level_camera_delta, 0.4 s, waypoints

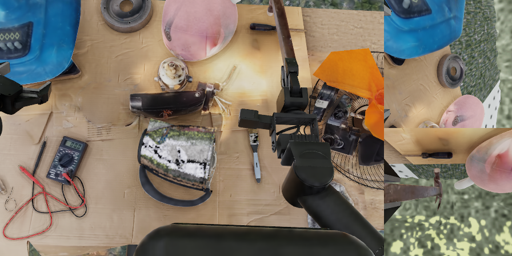R 240 806 349, 4 18 98, 0 -98 18, 26. L -375 774 320, 34 60 73, 90 0 -43, 107. Camera 971, 0 97 23, 100 0 0

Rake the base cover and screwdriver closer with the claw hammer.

R502532501500500500474
